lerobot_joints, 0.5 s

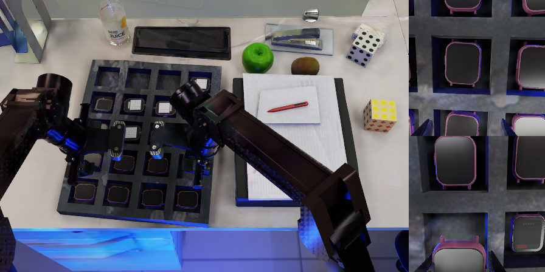R joints 39 129 112 -60 -7 -44, 367 26 65, 6 23 -97, 99 -10 4, 38. L joints -2 108 82 -57 18 92, 370 232 75, 5 -30 -95, -99 8 -8, 50. Camera 1 0 914, 45 0 -90, 0 -100 -1
{"right_j1.pos": 39.2, "right_j2.pos": 129.3, "right_j3.pos": 112.5, "right_j4.pos": -59.9, "right_j5.pos": -7.3, "right_j6.pos": -43.9, "right_grip.pos": 44, "left_j1.pos": -2.5, "left_j2.pos": 108.2, "left_j3.pos": 82.5, "left_j4.pos": -57.4, "left_j5.pos": 17.6, "left_j6.pos": 91.6, "left_grip.pos": 57}

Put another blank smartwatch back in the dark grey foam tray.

{"right_j1.pos": 39.4, "right_j2.pos": 129.4, "right_j3.pos": 112.6, "right_j4.pos": -60.0, "right_j5.pos": -8.0, "right_j6.pos": -43.9, "right_grip.pos": 32, "left_j1.pos": -2.5, "left_j2.pos": 108.1, "left_j3.pos": 82.5, "left_j4.pos": -57.4, "left_j5.pos": 17.6, "left_j6.pos": 91.6, "left_grip.pos": 58}
